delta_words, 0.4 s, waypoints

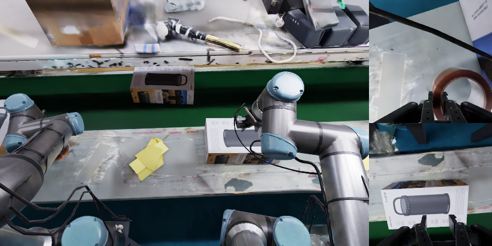R 231 681 435, -1 97 26, -100 -1 0, 44. L -538 880 459, 0 100 0, -97 0 26, 17. Camera 972, 0 83 56, 100 0 0

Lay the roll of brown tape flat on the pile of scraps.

R right 0 tipaway 0 close 1 L right 1 up 3 away 1 tipaway 0 close 17
